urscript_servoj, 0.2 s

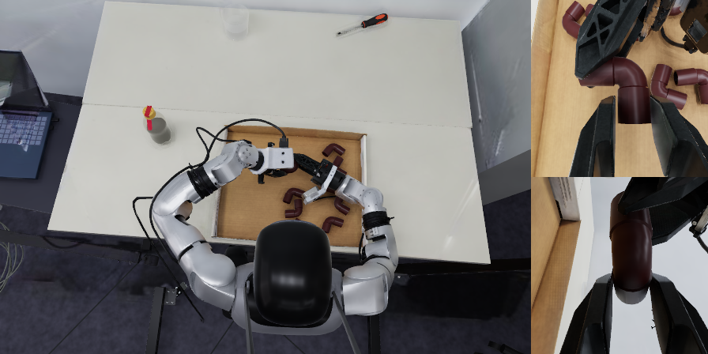R joints -29 -28 14 23 -74 -52 -21, 329 -20 116, 45 89 5, -12 1 99, 22. L joints -72 52 -56 -10 -38 43 -47, 297 9 117, 11 -65 -75, -99 -2 -12, 22. Camera -24 53 1003, 32 0 -95, 5 -100 2
servoj([-0.5135, -0.4838, 0.2401, 0.4008, -1.2850, -0.9022, -0.3642]) # right
rq_move(186) # right
servoj([-1.2509, 0.9081, -0.9737, -0.1667, -0.6610, 0.7431, -0.8125]) # left
rq_move(185) # left

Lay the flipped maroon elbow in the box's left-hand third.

servoj([-0.5138, -0.4840, 0.2385, 0.3995, -1.2872, -0.9002, -0.3649]) # right
rq_move(216) # right
servoj([-1.2462, 0.9045, -0.9784, -0.1654, -0.6552, 0.7334, -0.8127]) # left
rq_move(224) # left
